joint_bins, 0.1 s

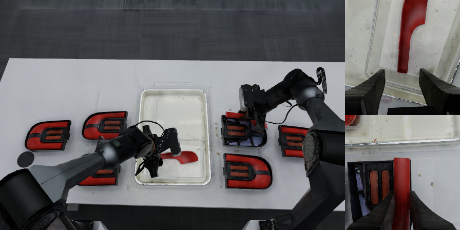R joints -9 111 -76 33 66 -111, 365 -231 93, 1 46 -89, 100 -5 -2, 20. L joints -43 94 -54 2 41 29, 237 65 77, 17 -12 -98, -97 -18 -14, 49. Camera 1 -2 856, 43 1 -90, 0 -100 -2

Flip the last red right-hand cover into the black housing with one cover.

128 128 128 128 128 128 0 128 128 129 128 126 129 129
